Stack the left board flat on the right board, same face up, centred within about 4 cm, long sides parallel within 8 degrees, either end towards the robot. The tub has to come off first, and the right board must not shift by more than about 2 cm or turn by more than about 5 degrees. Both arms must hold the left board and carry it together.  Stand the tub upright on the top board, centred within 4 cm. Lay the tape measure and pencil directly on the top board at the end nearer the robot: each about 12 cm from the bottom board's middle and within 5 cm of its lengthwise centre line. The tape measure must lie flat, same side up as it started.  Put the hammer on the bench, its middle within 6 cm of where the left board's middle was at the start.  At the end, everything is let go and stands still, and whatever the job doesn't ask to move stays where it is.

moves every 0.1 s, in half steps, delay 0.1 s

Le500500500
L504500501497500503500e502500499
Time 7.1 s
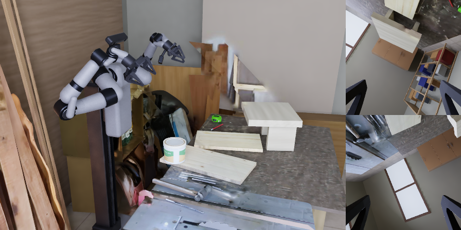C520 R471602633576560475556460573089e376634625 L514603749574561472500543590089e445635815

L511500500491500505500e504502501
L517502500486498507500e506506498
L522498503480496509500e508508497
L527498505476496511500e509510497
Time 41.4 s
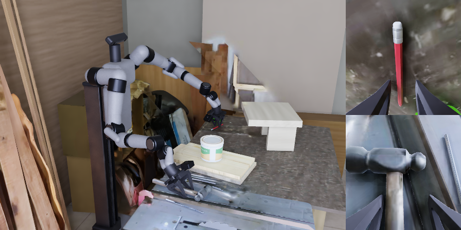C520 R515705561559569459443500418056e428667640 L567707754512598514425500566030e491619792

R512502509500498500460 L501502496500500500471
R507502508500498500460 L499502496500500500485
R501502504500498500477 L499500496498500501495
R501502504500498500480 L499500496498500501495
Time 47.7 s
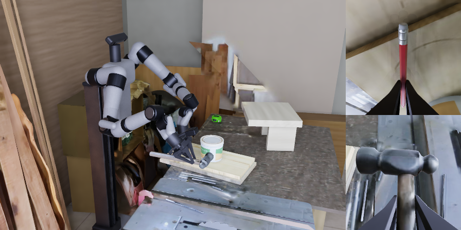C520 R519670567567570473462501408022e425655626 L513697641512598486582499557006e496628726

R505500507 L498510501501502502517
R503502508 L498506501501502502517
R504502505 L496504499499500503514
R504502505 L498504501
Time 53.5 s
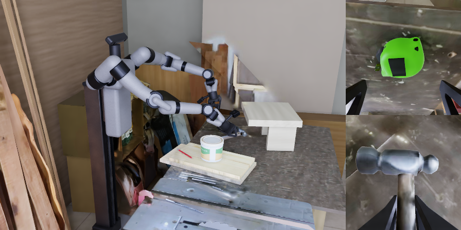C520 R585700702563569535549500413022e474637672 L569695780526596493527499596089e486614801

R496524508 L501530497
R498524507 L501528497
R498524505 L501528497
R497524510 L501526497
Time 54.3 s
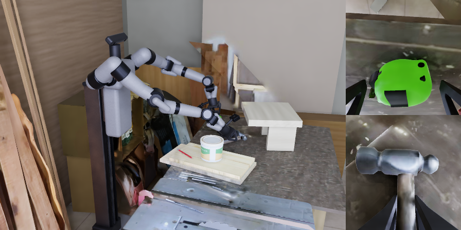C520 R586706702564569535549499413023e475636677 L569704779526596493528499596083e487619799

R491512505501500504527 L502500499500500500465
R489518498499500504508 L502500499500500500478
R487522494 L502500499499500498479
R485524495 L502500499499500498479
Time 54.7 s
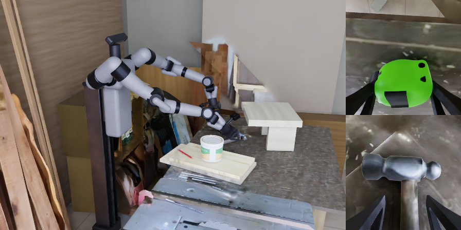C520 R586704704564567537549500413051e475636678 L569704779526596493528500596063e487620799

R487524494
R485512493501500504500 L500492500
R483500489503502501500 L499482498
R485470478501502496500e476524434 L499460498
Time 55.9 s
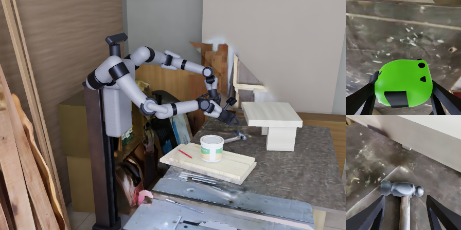C520 R585680703573554542550499413052e467642659 L569690779526596492528501596063e485611801

R486538486497502510500 L502490499
R487534488498502507500 L504490501
R488532490498502507500 L504490499
R487534488498502507500 L504490499
R487534488496502508500 L504490499
R487534488496502508500 L504490499
R487532488498502507500 L504490499
R487532488498502507500 L504490499
R487532488498502507500 L504490499
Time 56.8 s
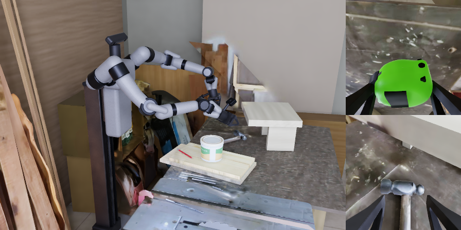C520 R584680703573554542550500413052e467643659 L569690779526596492528501596063e485611801

R487534488498502507500 L504492499
R487534488498502507500 L503496501
R490528491498500507500
R493522492498500505500
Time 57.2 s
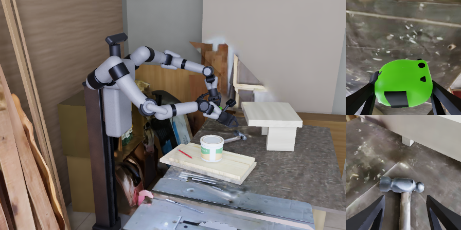C520 R584682703573555542550500413052e466643659 L569689779527596492528500596063e485611802

R494518494
R494518494
R492518495
R494518494
R492520495
R494520494
R494520494
R494518494
R494518494
R483510483499502504500 L495500485
R473500474499504503500 L488500472
R453482442499508503500 L476500439
R434476424499510503500 L470498417
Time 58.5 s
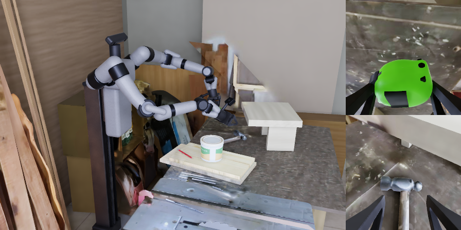C520 R581678700574553542549500413052e464645655 L567689775526596492528500596063e485610802

R421468401498512501500 L462496397
R416466392499514503500 L459494394
R416460386501516502500 L458494392
R416458392500514500500 L460494389
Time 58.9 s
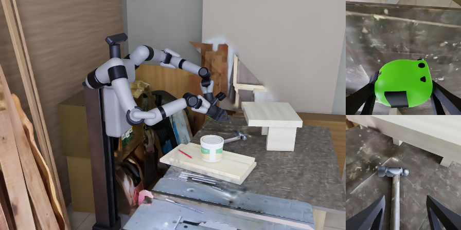C520 R567666685578551538543500410052e451649640 L559689755526596492528500596063e485608801

R414476397499508503500 L461496387
R414492397496506506500e414508446 L454498374
R415510395495502510500e411500447 L455498376
R413520406498498511500 L454498380
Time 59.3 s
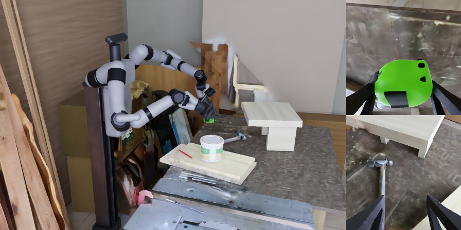C520 R552656665581549533538499408052e435649628 L551689734527596493527499596063e487610798

R412528404496498512500 L454496379
R411526402496498512500 L452496375
R413524406498496511500 L452496375
R413524406495496510500 L450496374
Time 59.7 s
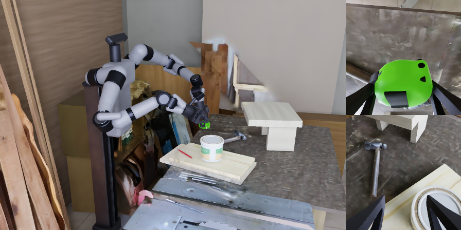C520 R536655647578552534540499409052e417645618 L542689712527596494527499596063e492616790

R411526409495496510500e398444471 L448498374
R410528411498496511500e403452484 L448498374
R408530412498494513500 L450498374
R410532416499494515500 L452498379
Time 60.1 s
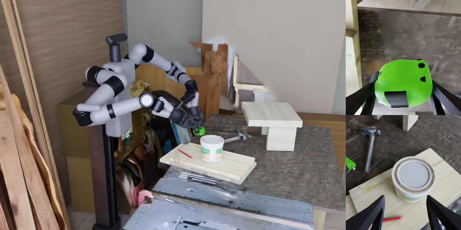C520 R520654628577554535543497410052e398637614 L533688688527596493528500596063e497623777

R410536416501496515500 L453500383
R413530408500498513500 L455500387e513510406
R415524407502498510500 L461508404e509500414
R418518409501500508500 L467510416
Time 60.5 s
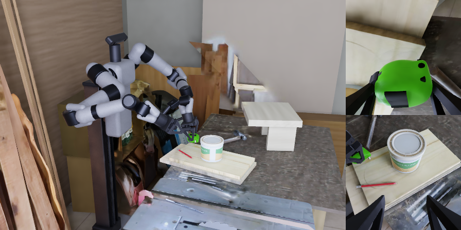C520 R503656612571559538548498412052e386640618 L524690667526596493528499596063e500629761

R430514423500500506500 L480516439
R443514438 L482524457
R465510462 L485528478e499496475
R480508475 L488526490e500492483
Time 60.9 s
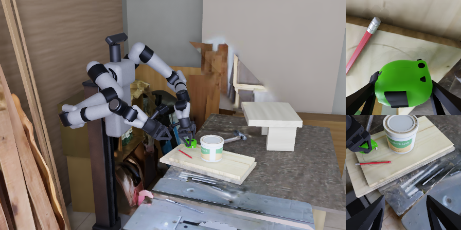C520 R491657600569561539550499413052e381642622 L520693657527596492528500596063e500630751

R491506488 L497512492
R494504489 L500504494
R495504491 L499504496499500503521
R495504491 L497502497499500503521
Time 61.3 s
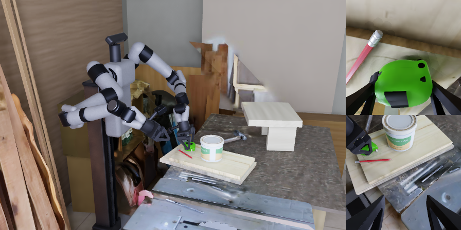C520 R490657599569561539550499413052e380642622 L520695656527596493528499596064e500629749

R495504491 L497502497498500501518
R495504491 L497502497
R495506493 L497502497
R496504495 L497502499
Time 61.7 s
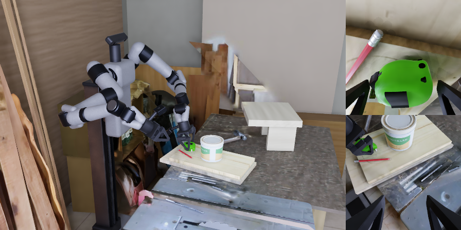C520 R490657598569561539549499413052e380642623 L520696656527596493528499596082e500629749

R497502497 L497502499
L497492499
L497482499
L500458500e508464504
L504440505e511448507
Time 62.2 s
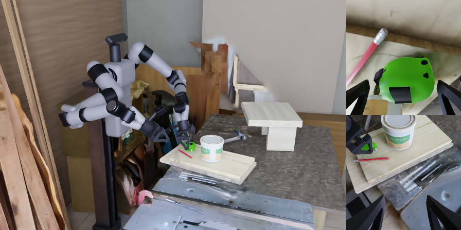C520 R490657598569561538549500413052e380642623 L519693655526596492529500596082e500627749

L520430527
L528436547
L542448570
L548456578
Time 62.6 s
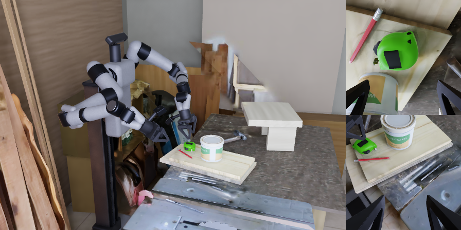C520 R489658598569561538549500413052e380642623 L522680660526596491529501596082e502617754

L535474562e497452546
L523484540e497460527
L509492518
L500500506
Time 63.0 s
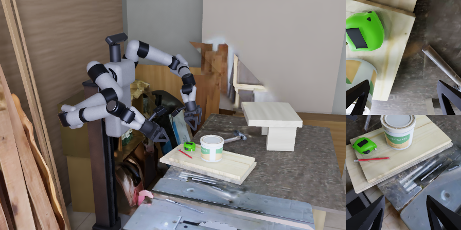C520 R489658598569561538549500413052e380642623 L529674671528596492528500596082e502610763

L496506501
L496506501
L496506501
L496504501
L496504501
L496504501
L496504501
L497504503
L499504503
L499504503
L498504501
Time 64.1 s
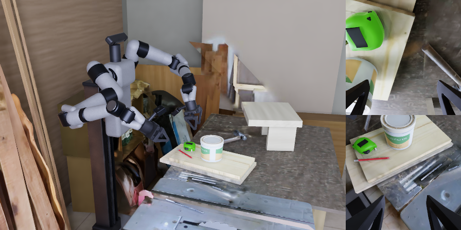C520 R489658598569561538549500413052e380642623 L529674671527596492529500596082e502609763

L496504499
L496504499
L496504501
L498504501
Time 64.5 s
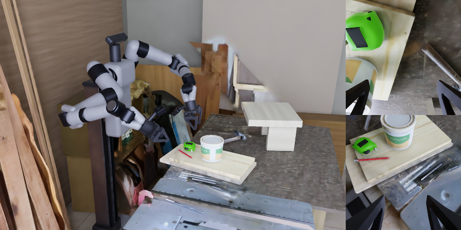C520 R489658598569561538549500413052e380642623 L529674671527596492529500596082e502609763

L498504501
L498504501
L498504501
L497504499
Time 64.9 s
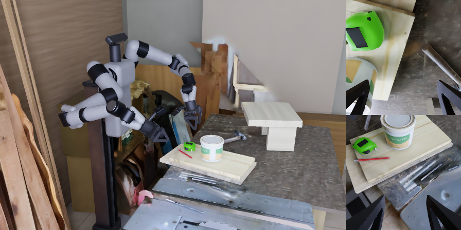C520 R489658598569561538549500413052e380642623 L529674671527596492529500596082e502609763

hold
L496502499
hold
hold
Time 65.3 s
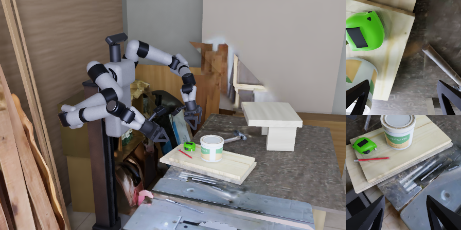C520 R489658598569561538549500413052e380642623 L529674671527596492529500596082e502609763

done
